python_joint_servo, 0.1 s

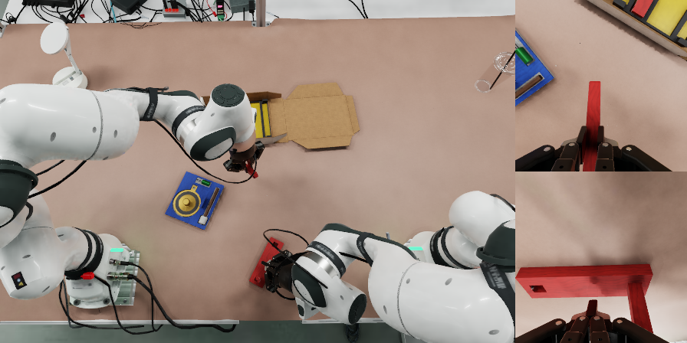R joints -39 -28 137 -135 -118 169 -19, -36 2 48, 30 55 -78, -87 49 0, 0. L joints -63 9 2 -131 -9 141 -87, 249 54 148, -10 -9 -99, 55 -83 2, 16. Camera -91 14 1037, 34 1 -94, 0 -100 -1
right.servo_j([-0.684, -0.482, 2.382, -2.355, -2.065, 2.952, -0.324])
right.gripper.move(0.000)
left.servo_j([-1.108, 0.152, 0.037, -2.288, -0.158, 2.466, -1.520])
left.gripper.move(0.016)

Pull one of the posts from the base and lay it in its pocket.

right.servo_j([-0.680, -0.494, 2.383, -2.346, -2.042, 2.957, -0.339])
left.servo_j([-1.118, 0.170, 0.074, -2.233, 0.030, 2.408, -1.597])
left.gripper.move(0.000)
